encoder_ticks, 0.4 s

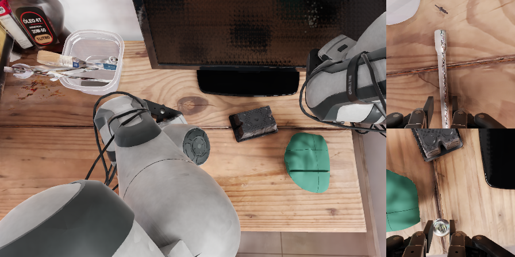R joints -21 23 6 -141 -10 163 -88, 460 -386 115, -1 -1 -100, 99 -13 0, 24. L joints -81 53 37 -136 11 164 -54, 397 125 22, 25 54 -80, -9 -81 -57, 27. Camera 153 -60 884, 31 1 -95, 1 -100 0
1813,2315,2119,449,1931,3907,1048,24,1121,2652,2468,503,2169,3910,1434,27

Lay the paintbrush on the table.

1813,2315,2119,449,1931,3907,1048,0,1080,2539,2536,471,2161,3814,1429,54
